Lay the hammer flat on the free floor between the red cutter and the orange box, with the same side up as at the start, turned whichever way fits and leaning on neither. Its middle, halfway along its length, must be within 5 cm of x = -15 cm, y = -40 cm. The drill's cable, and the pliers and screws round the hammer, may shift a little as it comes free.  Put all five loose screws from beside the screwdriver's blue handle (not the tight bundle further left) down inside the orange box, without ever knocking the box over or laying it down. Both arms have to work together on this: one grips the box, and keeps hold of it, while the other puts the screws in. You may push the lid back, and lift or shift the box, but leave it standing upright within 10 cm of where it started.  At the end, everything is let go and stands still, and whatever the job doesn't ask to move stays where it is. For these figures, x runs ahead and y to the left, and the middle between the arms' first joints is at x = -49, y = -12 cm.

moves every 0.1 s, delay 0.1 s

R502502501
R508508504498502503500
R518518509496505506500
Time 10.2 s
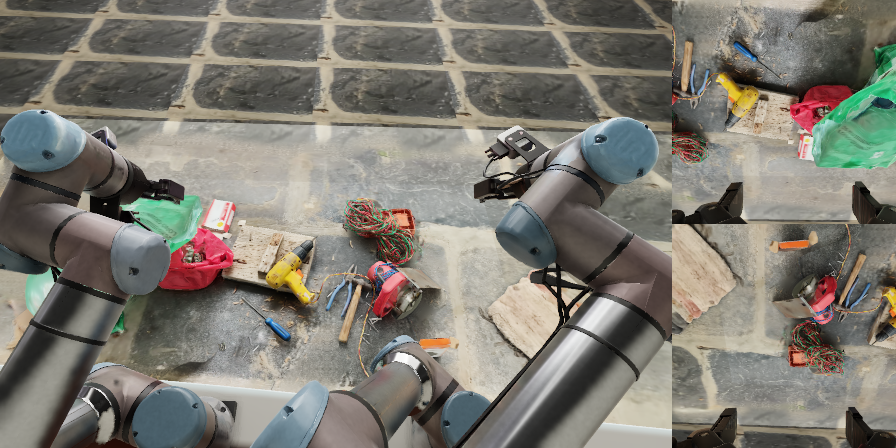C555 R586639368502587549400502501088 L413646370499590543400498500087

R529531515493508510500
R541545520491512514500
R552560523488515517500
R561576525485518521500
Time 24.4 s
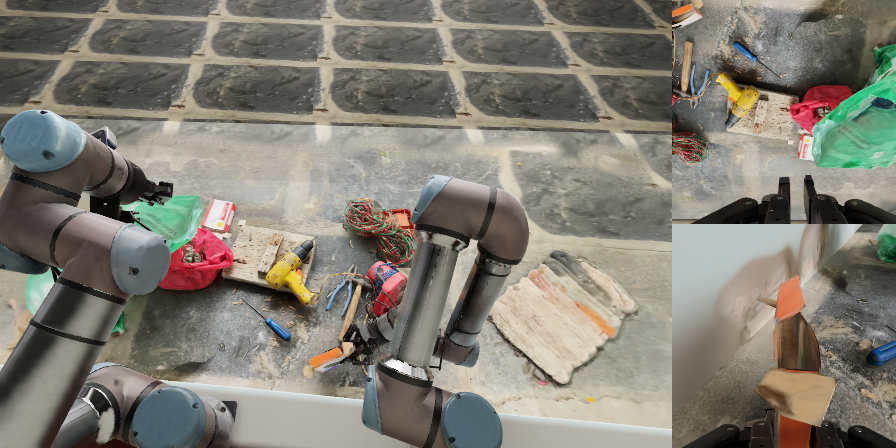C555 R510801334429564472464500593027 L413646370498590543400498500014

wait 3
L498501500
L494505501498499503500
L487510501497498507500
L477517502494497513500
L467523502492497518500
L458528502489497524500
L449529502487497529500
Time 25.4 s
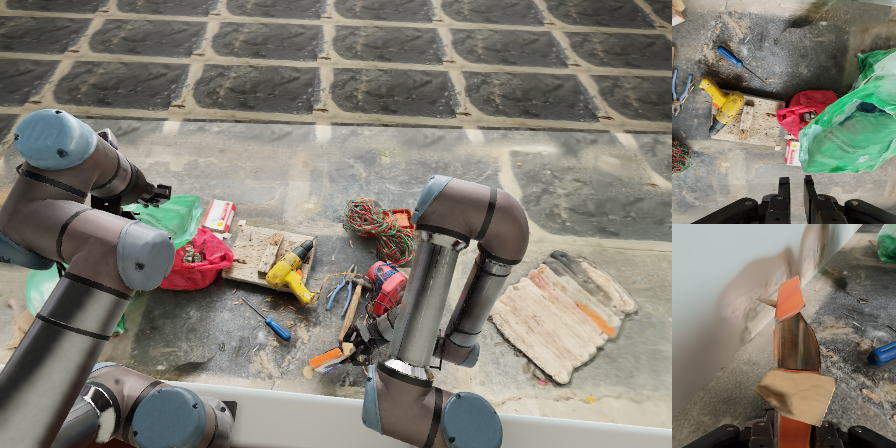C555 R510801334429564472464500593027 L407650370487591538401487498014

L441528501485497535500
L435524502484499539500
L431518503483501544500
L429510505481503548500
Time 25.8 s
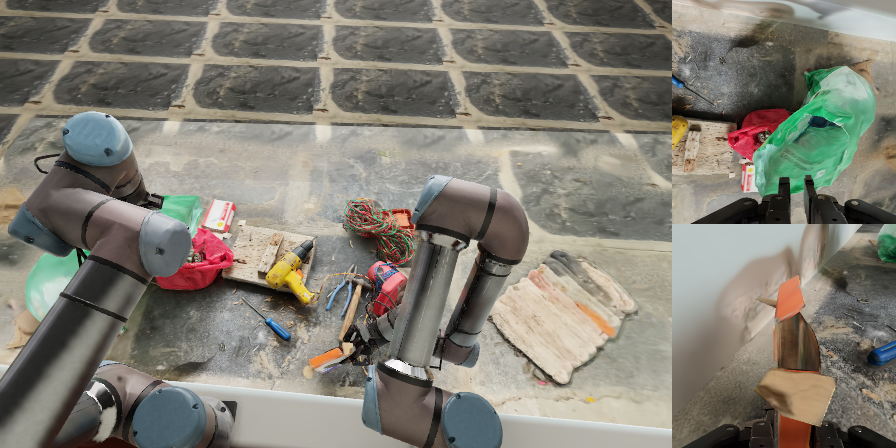C555 R510801334429564472464500593027 L392657370460588526409459499013

L431500510480506551500
L436490516479510553500
L443480525479514555500
L454472534478518556500
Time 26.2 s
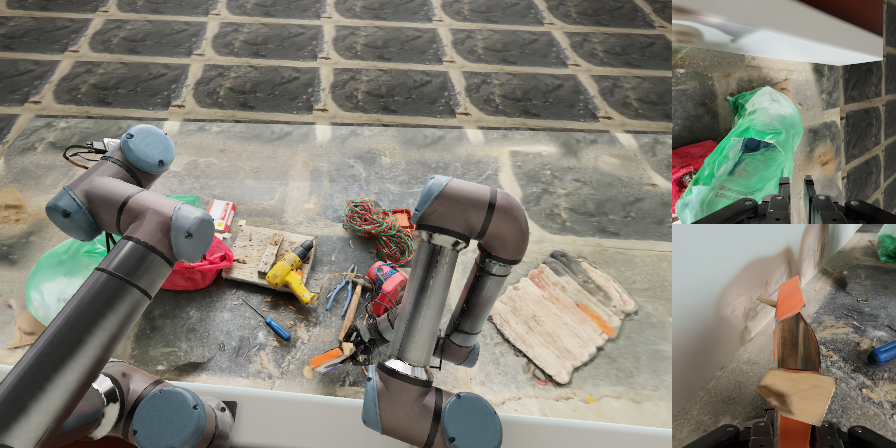C555 R510801334429564472464500593027 L376657372428567515434426514013

L466467545478521556500
L481465555477525555500
L497466566476528554500
L513471574476531552500
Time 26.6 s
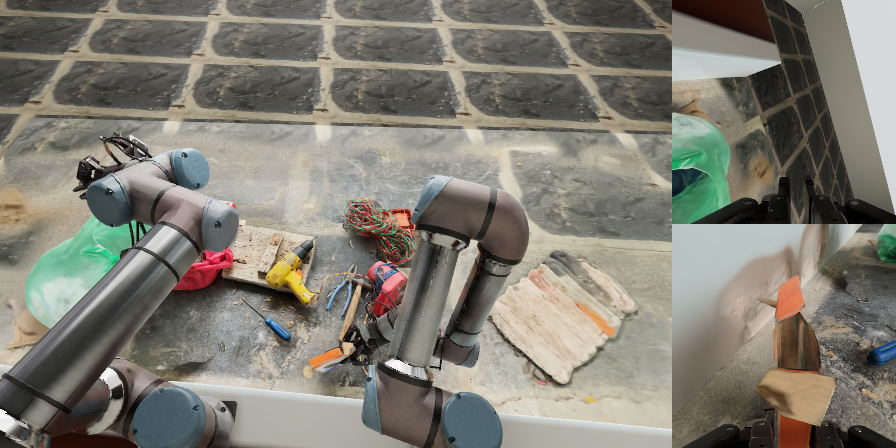C555 R510801334429564472464500593027 L367649382407532520477410538013

L529478580476534550500
L543488584476536546500
L555499584476537543500
L564511581476537539500
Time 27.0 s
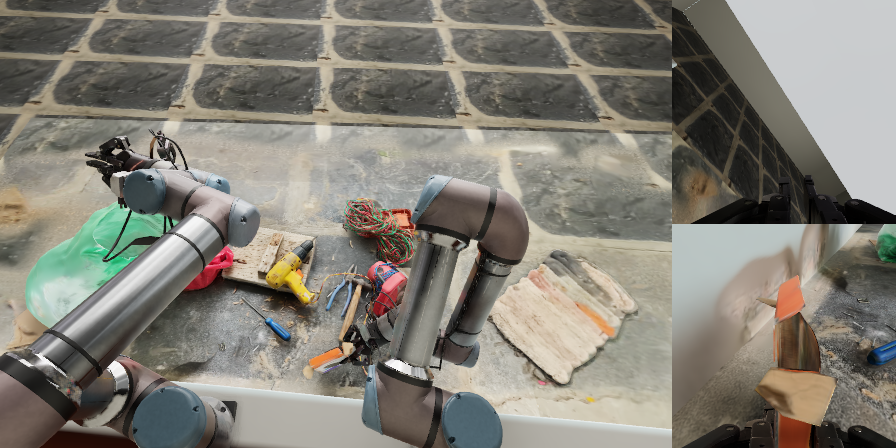C555 R510801334429564472464500593027 L373643402410500543526421555013

L570521576476537535500
L573530568477535531500
L573537560478533527500
L569541550479531523500
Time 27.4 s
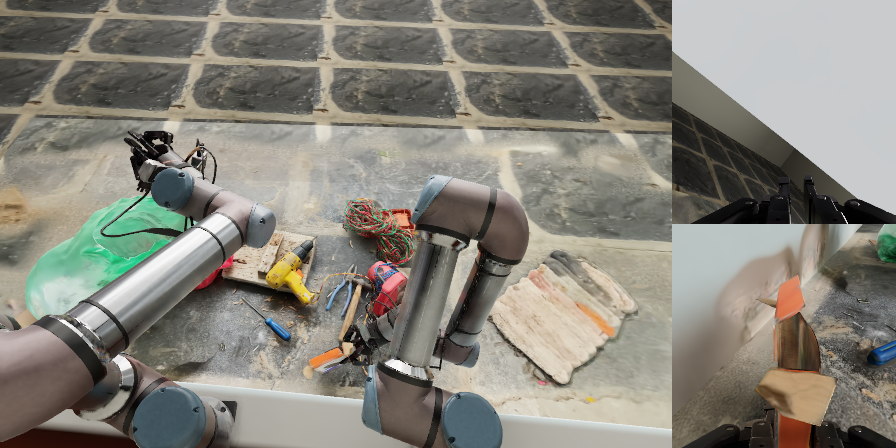C555 R510801334429564472464500593027 L389648420428488569563445555013

L563541541481527519500
L555539531484523515500
L545533523487519512500
L533526515491514508500
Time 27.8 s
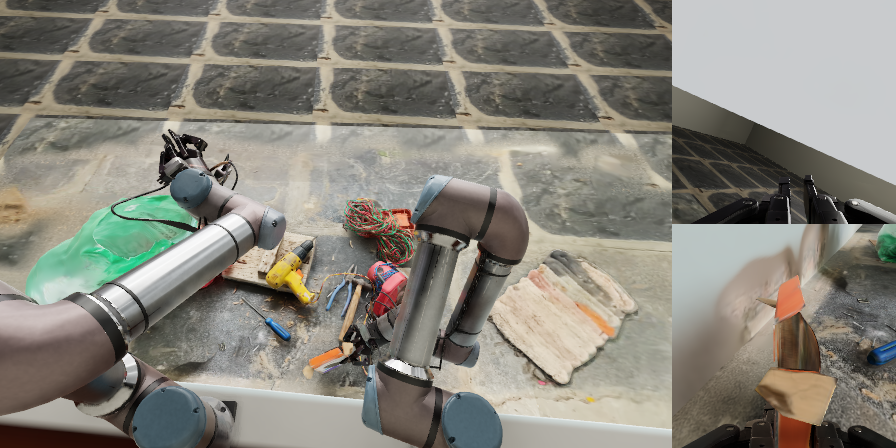C555 R510801334429564472464500593027 L403657430447490584581464547013

L521517509494509505500
L512511505496505503500
L506506503498502502500
L503503502
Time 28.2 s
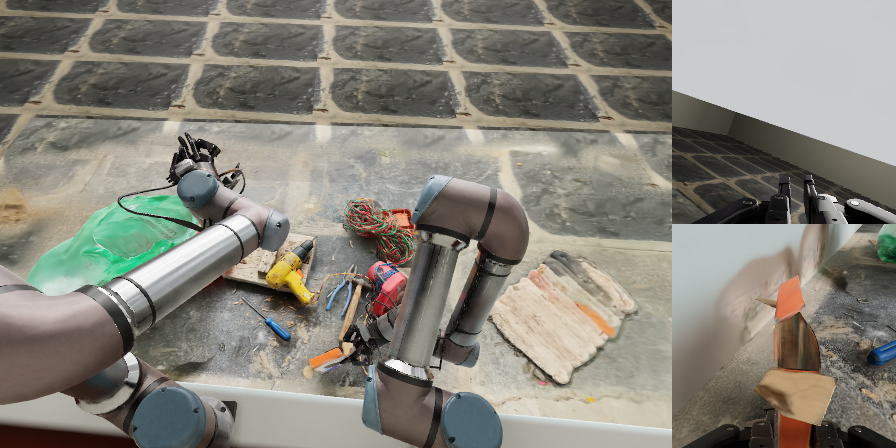C555 R510801334429564472464500593027 L408661432453492588585469542013

L502502501
hold
hold
hold
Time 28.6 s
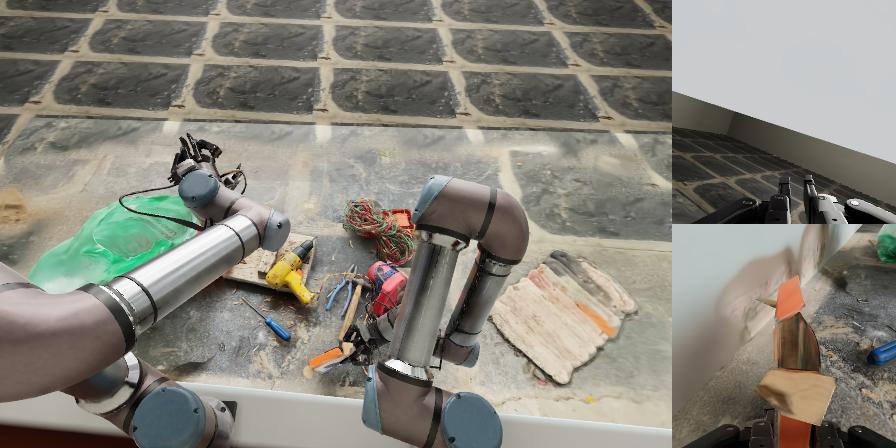C555 R510801334429564472464500593027 L408661432454493588586470542013

hold
L503508502498502501500
L513529507493505504500
L528564512484511509500
L544608515474518514500
L539597512477516513500
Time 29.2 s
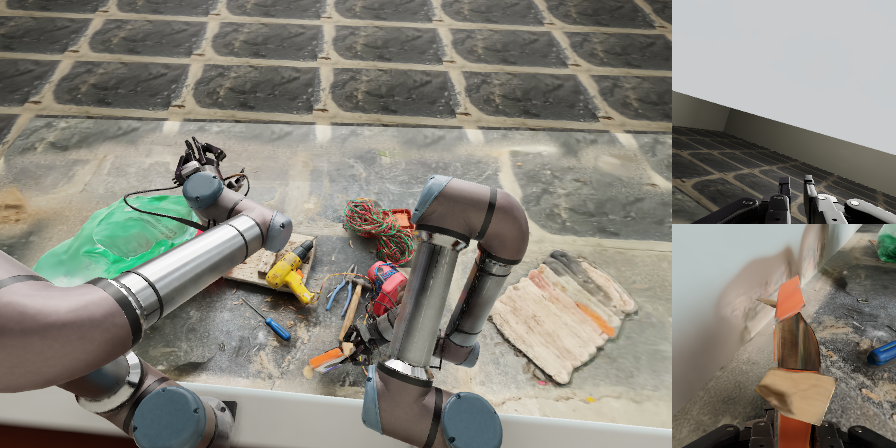C555 R510801334429564472464500593027 L413670435459498591589478540013

L548634505468521516500
L536604500475516512500
L544644486466522515500
L533613485473517511500
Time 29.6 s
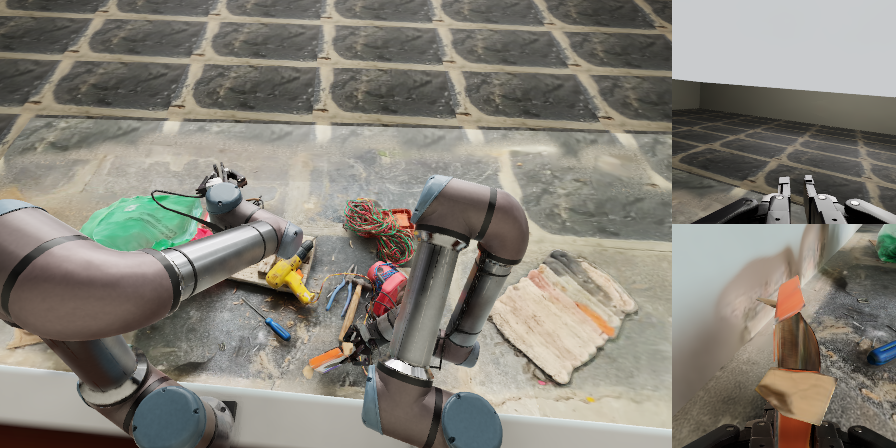C555 R510801334429564472464500593027 L423699436473516595596496528013

L538656464462523513500
L528622467470518510500
L529661438458523512500
L520625447467517509500
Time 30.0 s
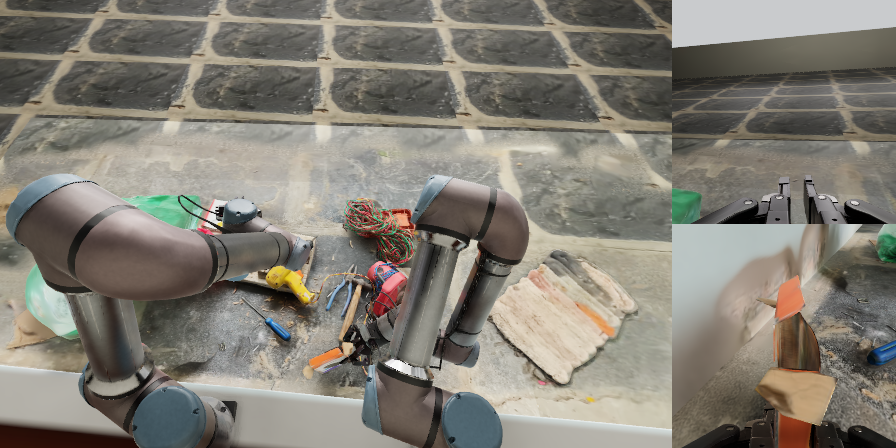C555 R510801334429564472464500593027 L432732430486540591599511510013

L513593457475513506500
L511619428465516507500
L507592440473512505500
L504627400459516506500
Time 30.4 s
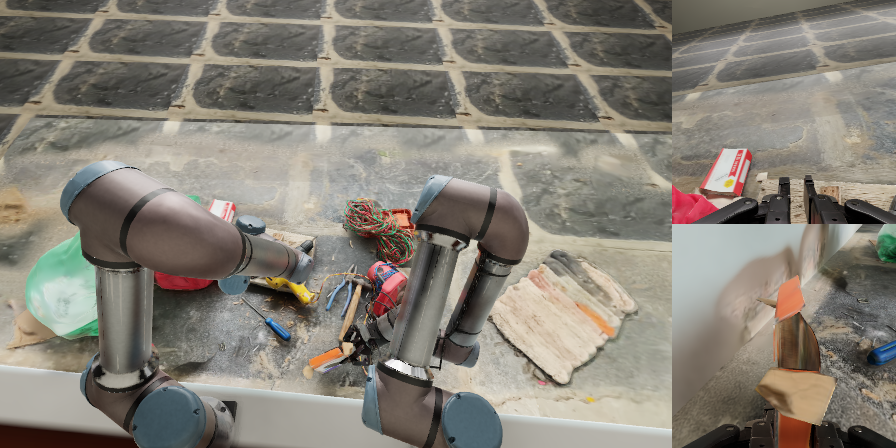C555 R510801334429564472464500593027 L436760416494562578598518493013

L501599417467512505500
L495616381456515505500
L494586405466511504500
L487592375458512504500
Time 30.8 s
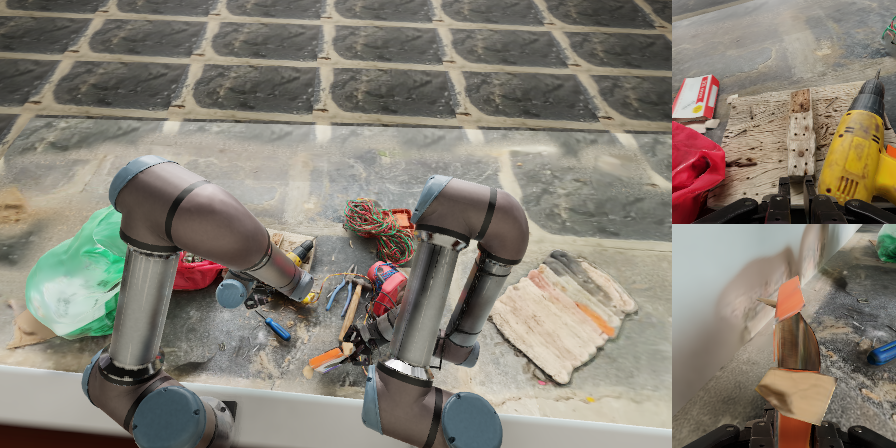C555 R510801334429564472464500593027 L437786393500583555596516476013

L488566403468508503500
L483567381462508503500
L486546410471505502500
L483544397468505502500
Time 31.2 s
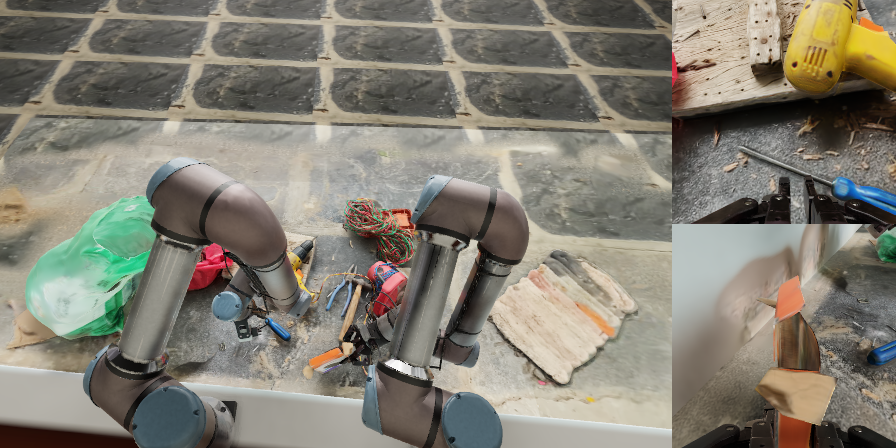C555 R510801334429564472464500593027 L434804368501596528593510465013

L482535400469504502500
L484527414474503502500
L488518437481502502500
L493510461488501501500
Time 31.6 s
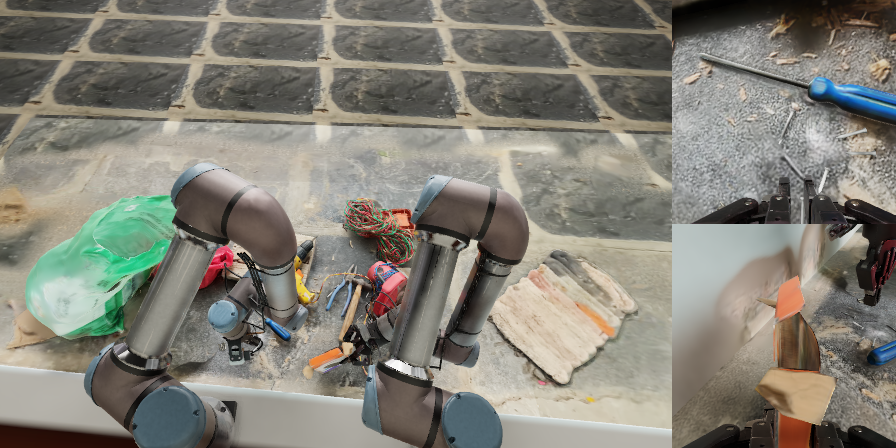C555 R510801334429564472464500593027 L431812346500600505592502461013

L496505479494500501500
L498502489497500500500
L499500495
L500500497
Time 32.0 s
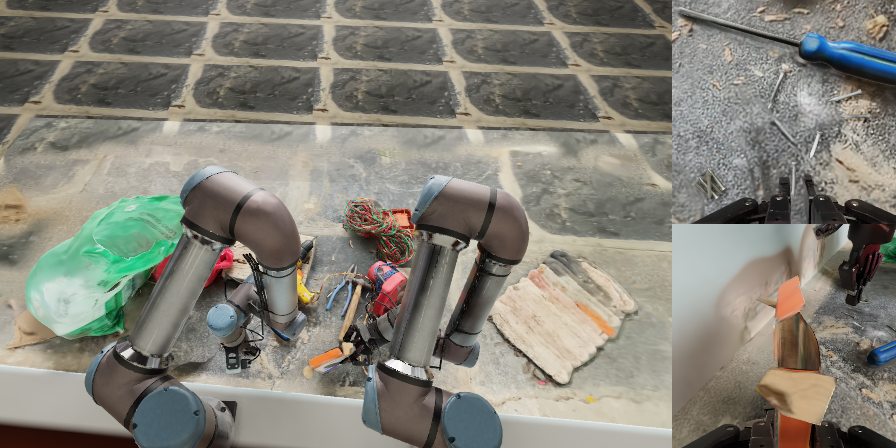C555 R510801334429564472464500593027 L430813341500600500592500460013

hold
hold
hold
hold
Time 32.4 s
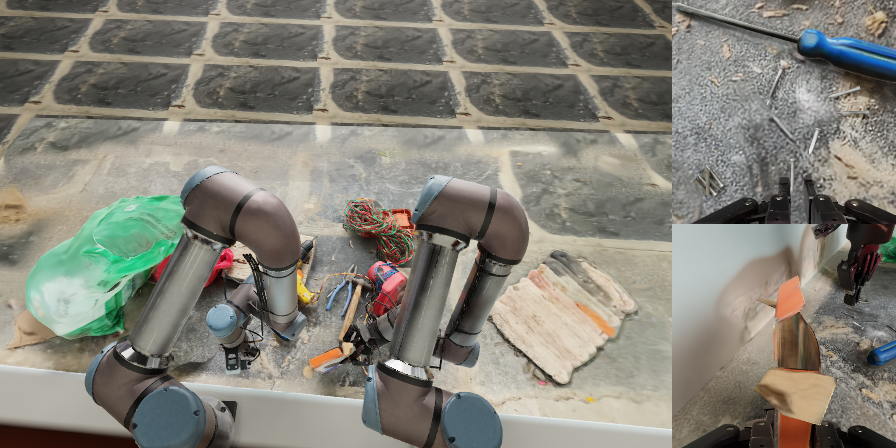C555 R510801334429564472464500593027 L430813340500600500592500460013

hold
L499506501
L499512502500501500500
L498517502
L498515502
L499516501
L499516501
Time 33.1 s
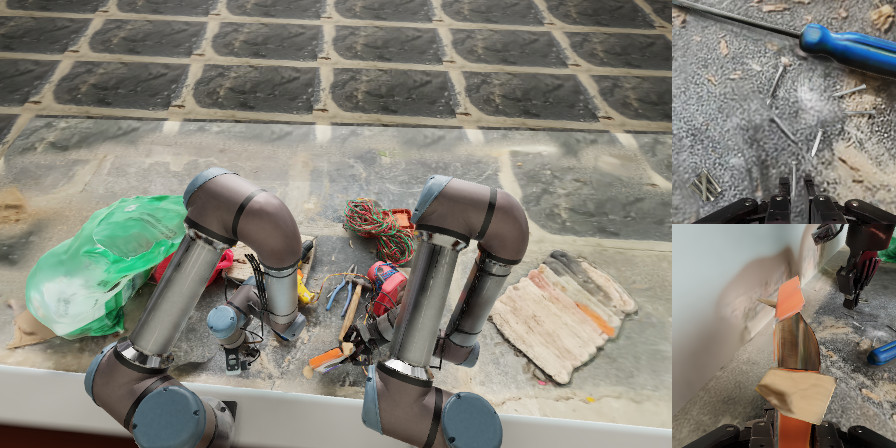C555 R510801334429564472464500593027 L429817341500600500591500460013

L500515501
L500513501
L500510501
L500507501
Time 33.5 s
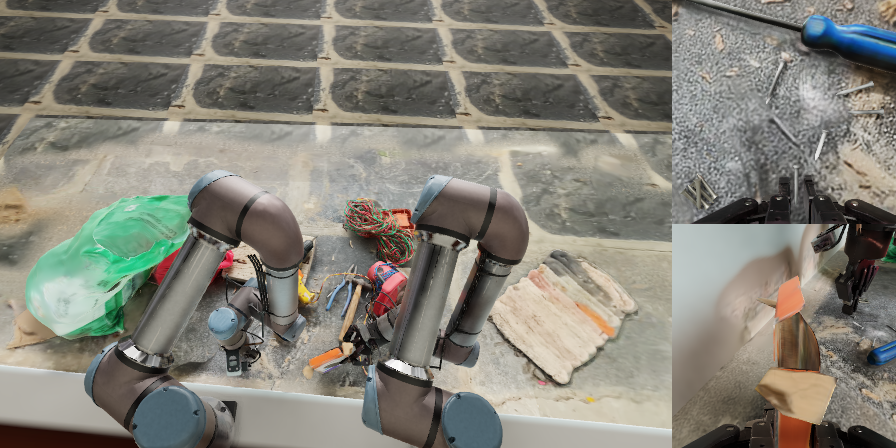C555 R510801334429564472464500593027 L429820341500600500591500459013

L500506500
L500504500
L500503500
L501502501500501500486
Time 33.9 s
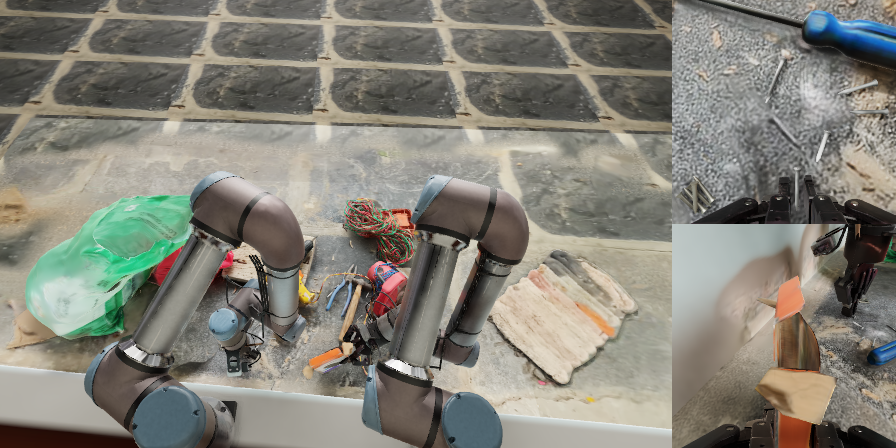C555 R510801334429564472464500593027 L429821341500600500591500459013

L501501501500501500486
L501501501500501500486
hold
L500498501500500500492
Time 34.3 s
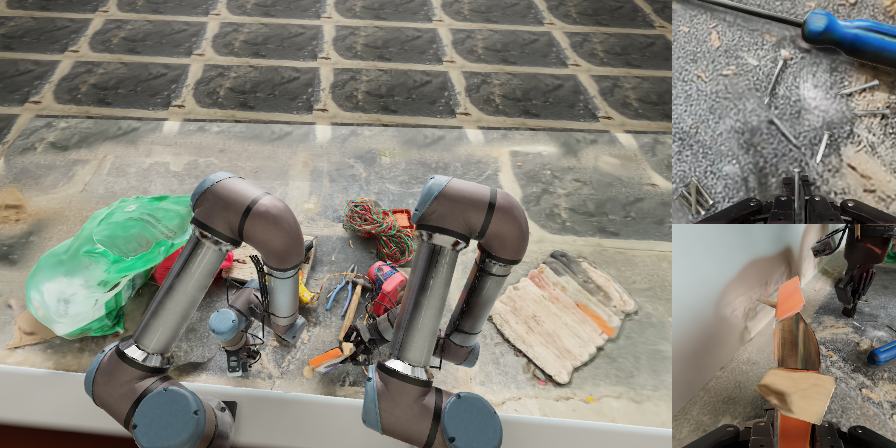C555 R510801334429564472464500593027 L429822341500600500591500459002

L500498500
L499498500
L500498500
L500498500
L500498500
L500498501
hold
L500493501
L500487500
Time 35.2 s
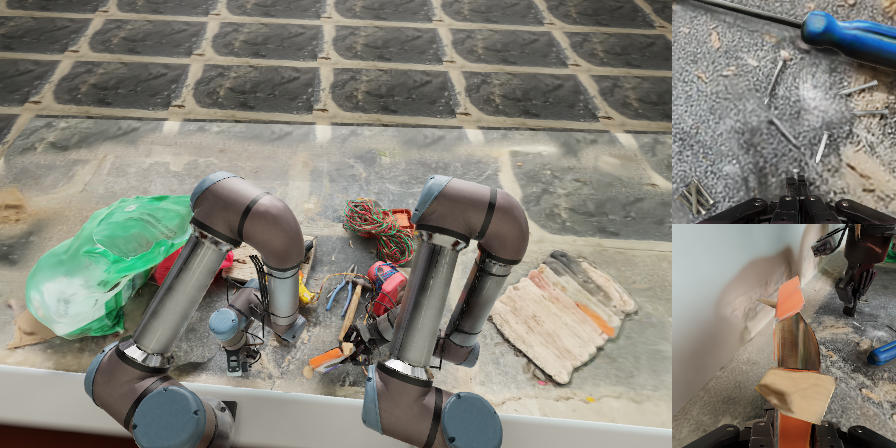C555 R510801334429564472464500593027 L429821341500600500591500459002

L499484500
L499480500
L500478500
L500479500
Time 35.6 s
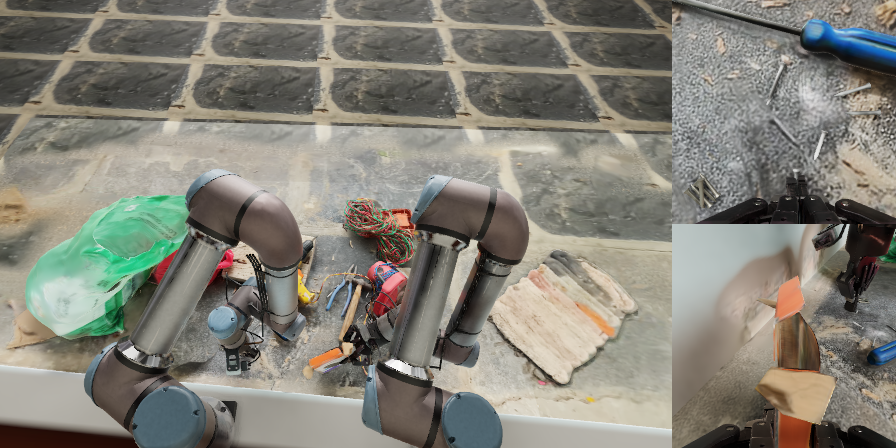C555 R510801334429564472464500593027 L429817341500600500591500459002

L500484500
L500489500
L500494500
L500497500
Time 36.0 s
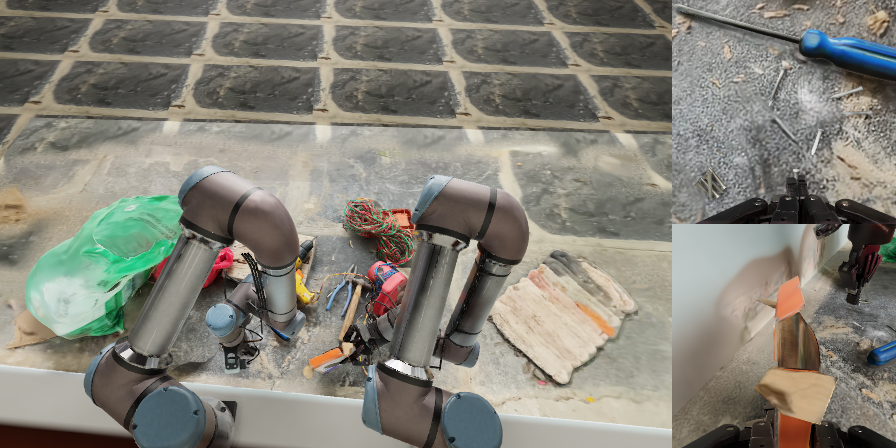C555 R510801334429564472464500593027 L429813341500600500591500459002

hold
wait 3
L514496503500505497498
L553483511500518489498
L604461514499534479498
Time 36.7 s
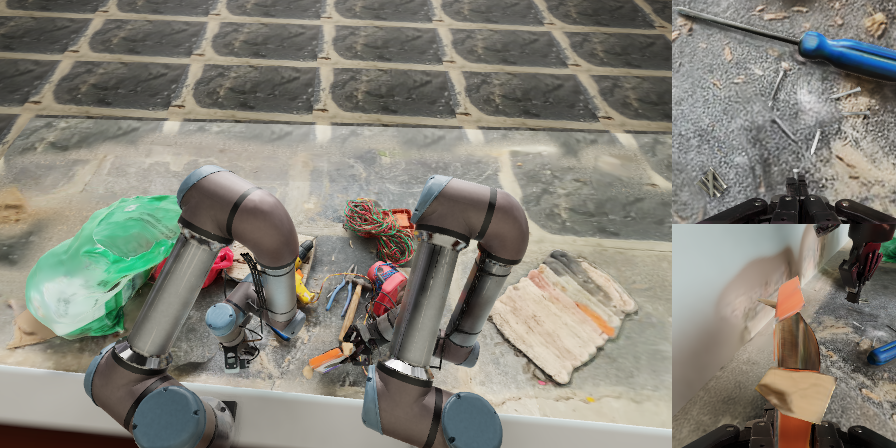C555 R510801334429564472464500593027 L431812341501600500590499457002

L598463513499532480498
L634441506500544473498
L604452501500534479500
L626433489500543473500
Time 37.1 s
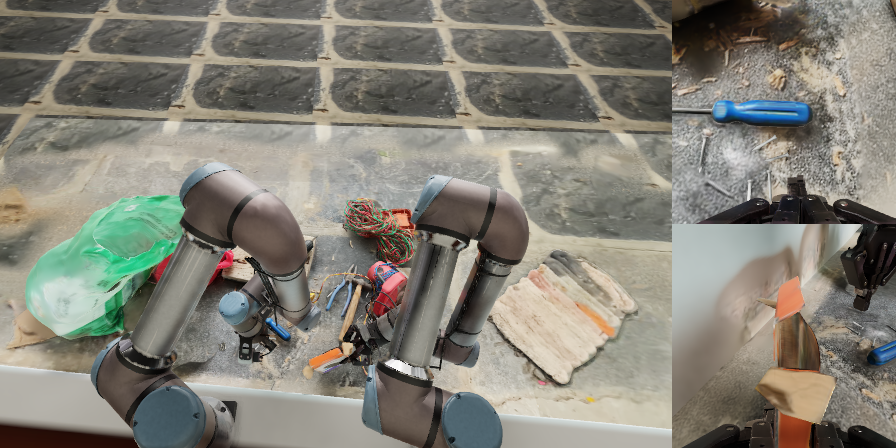C555 R510801334429564472464500593027 L458802345520598496571483432000

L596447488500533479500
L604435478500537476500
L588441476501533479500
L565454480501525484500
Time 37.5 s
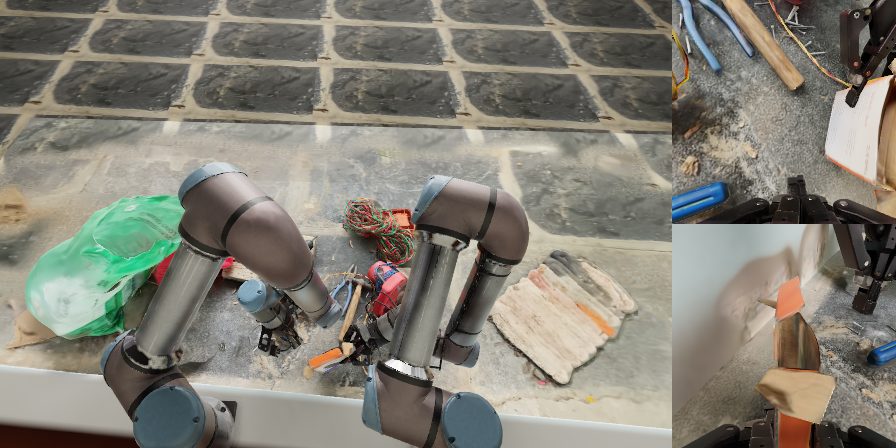C555 R510801334429564472464500593027 L483788342536593488544472414000

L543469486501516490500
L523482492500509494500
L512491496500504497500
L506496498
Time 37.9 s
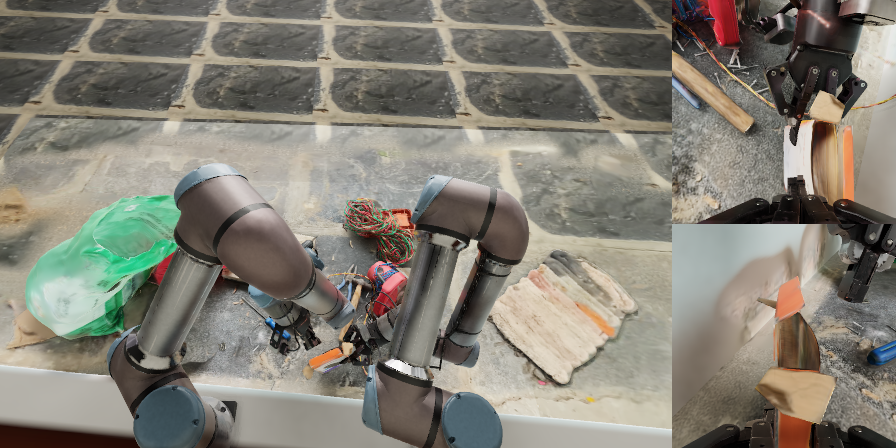C555 R510801334429564472464500593027 L493780339541590484529470409000

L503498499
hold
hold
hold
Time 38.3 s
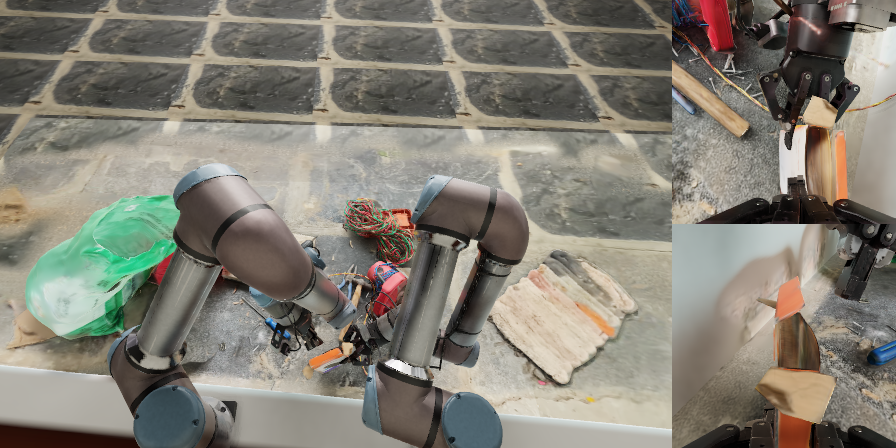C555 R510801334429564472464500593027 L494780339542589483528470409000

hold
hold
L499501501500500500514
L499501500500500500510
L499501500500500500510
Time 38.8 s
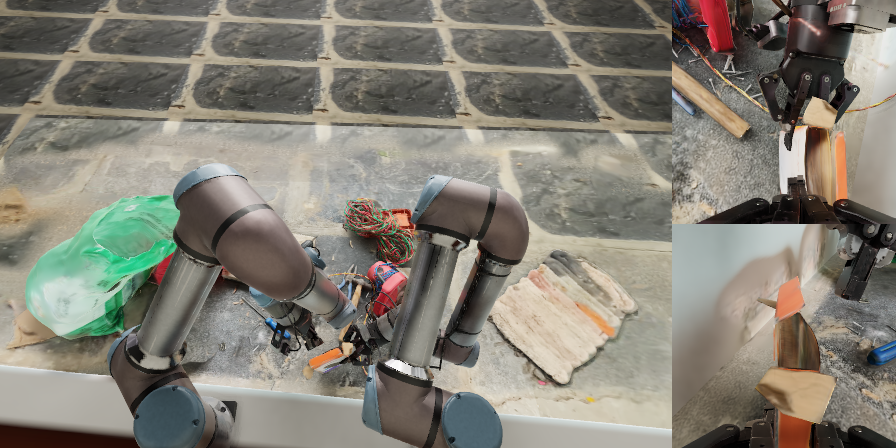C555 R510801334429564472464500593027 L494780339542589483528470409000

L499501500500500500510
hold
hold
hold
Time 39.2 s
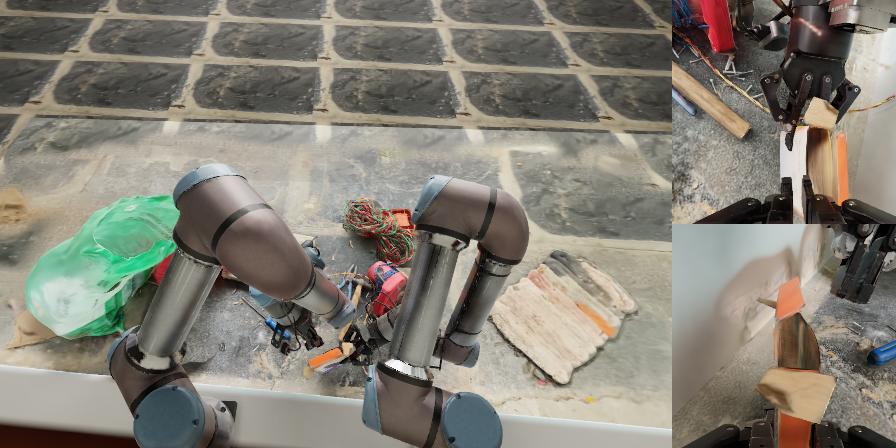C555 R510801334429564472464500593027 L494780339542589484528470409010

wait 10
L495505502500497503500
L478521507499490508500
L453543514499480516500
L425564518499468523500
L399578520500459529500
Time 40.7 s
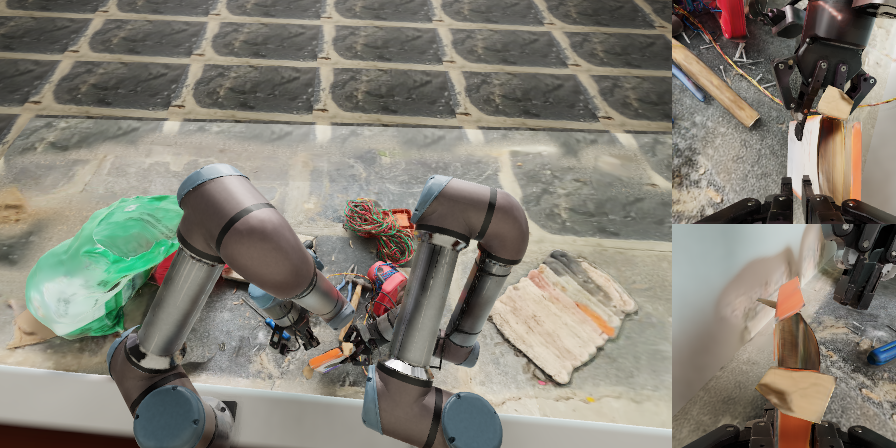C555 R510801334429564472464500593027 L487786341536592487540472413010

L414564515500465524500
L403564510501463526500
L399559505502463526500
L399553501503464525500
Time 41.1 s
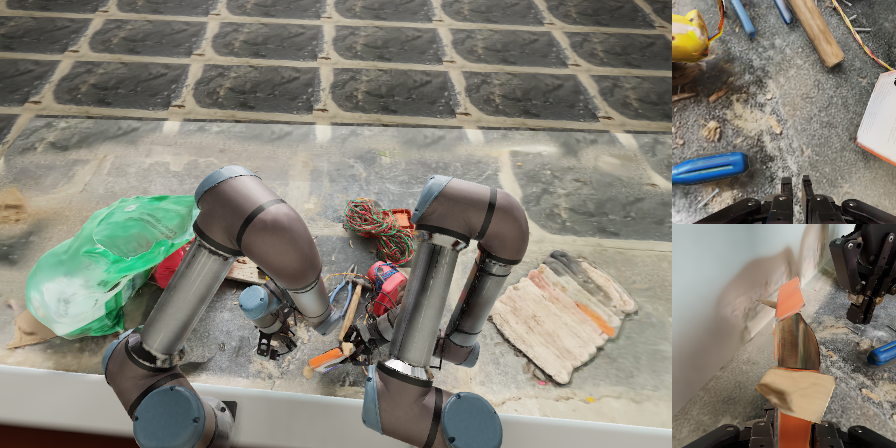C555 R510801334429564472464500593027 L464803344518598495570484431010

L414542498503470521500
L439528498503479515500
L463516498502487509500
L480508499501493505500
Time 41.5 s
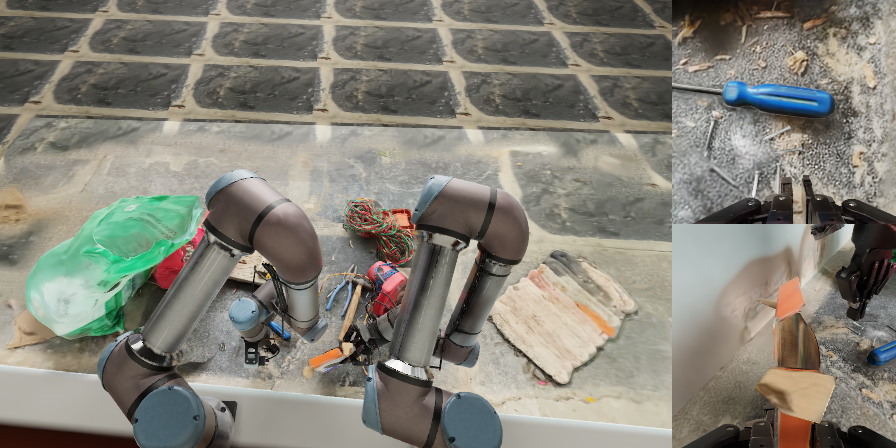C555 R510801334429564472464500593027 L445812343502600499586498449010

L490504499500497503500
L495502499
L497501499
hold
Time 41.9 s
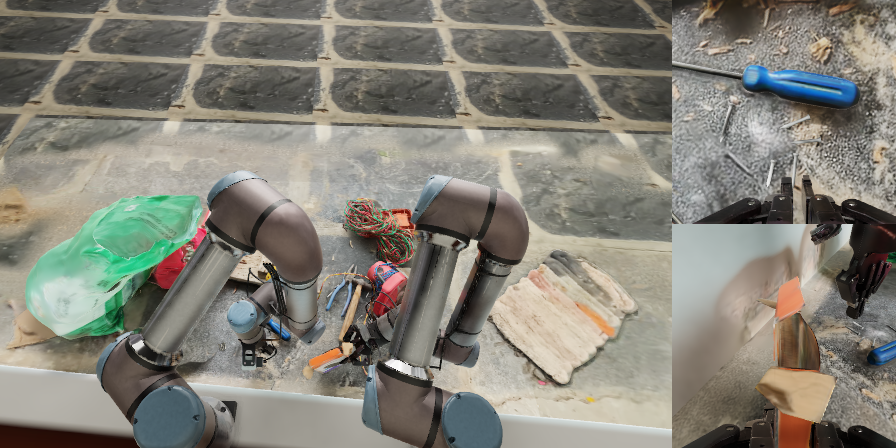C555 R510801334429564472464500593027 L443813343500600500587500451010

hold
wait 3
L502506502500504499500
L504511503500508499500
L505516504500512499500
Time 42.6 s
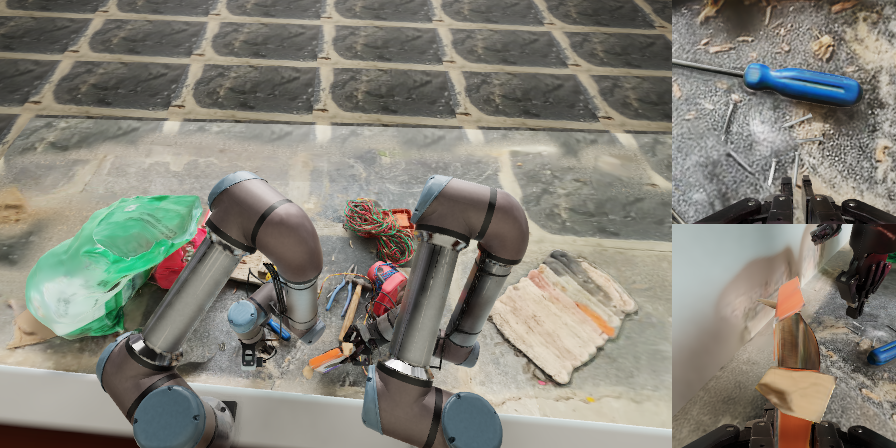C555 R510801334429564472464500593027 L443814343499600499587500450010

L505515504500511499500
L504517503500508500500
L502517502500505500500
L501516501
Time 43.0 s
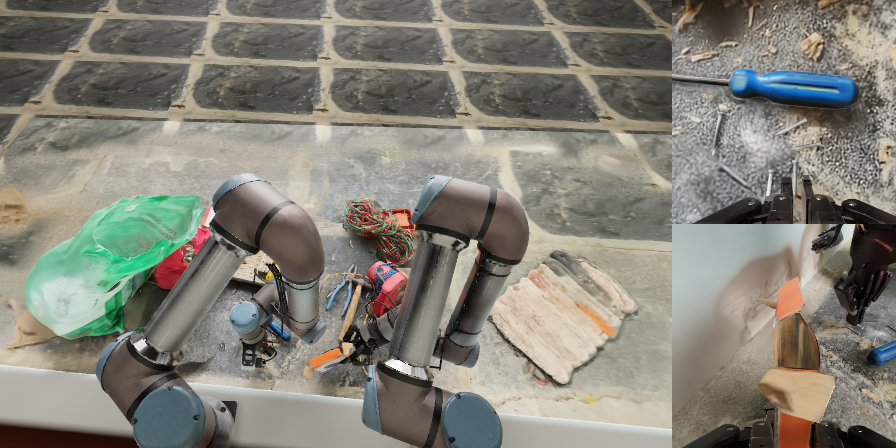C555 R510801334429564472464500593027 L444818344500600499582500443010

L501513500
L501510500
L501507500
L501506500
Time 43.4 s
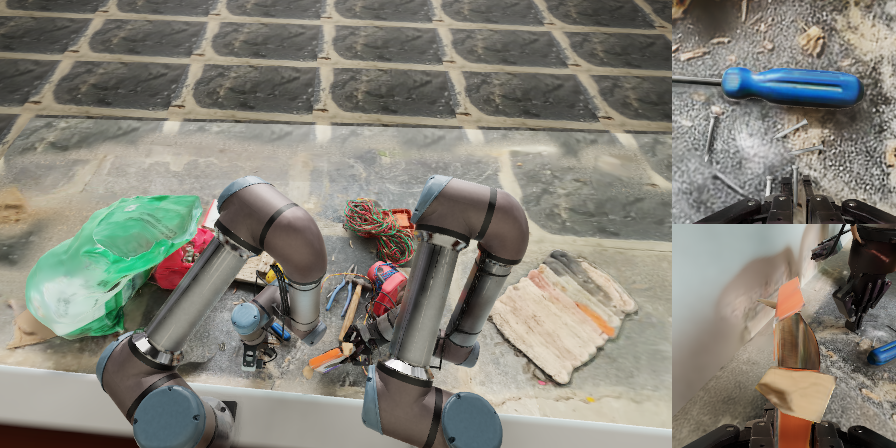C555 R510801334429564472464500593027 L444821344500600499582500442010

L500504500
L500503500
L500501500501500500490
L500501500501500500490
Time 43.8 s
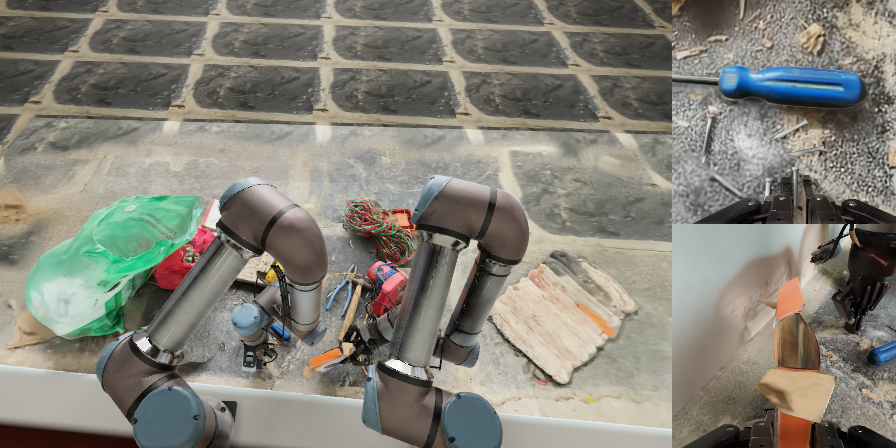C555 R510801334429564472464500593027 L444822344500600499581500442010

L501500500501500500490
hold
L501497500500500500493
L501497501
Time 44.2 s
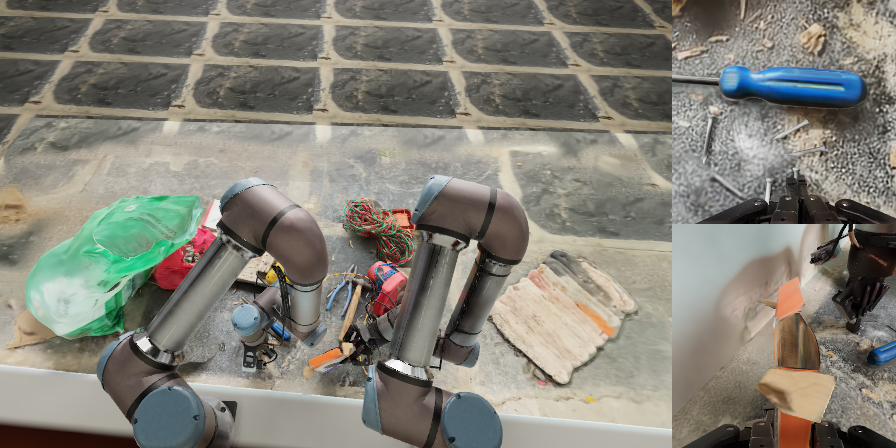C555 R510801334429564472464500593027 L444822344500600500581500442002

L501497501
L501498501
L501498501
hold
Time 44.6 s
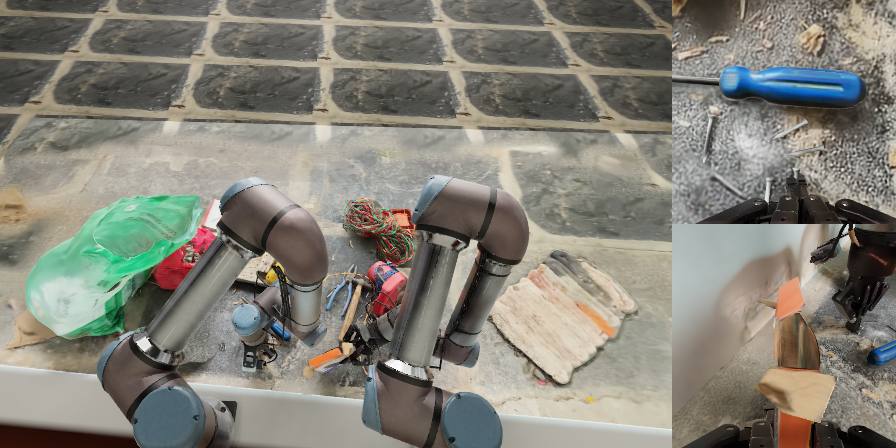C555 R510801334429564472464500593027 L444821344500600500581500442002

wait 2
L500494500
L500488500
L499484500
L499480499
L499479499
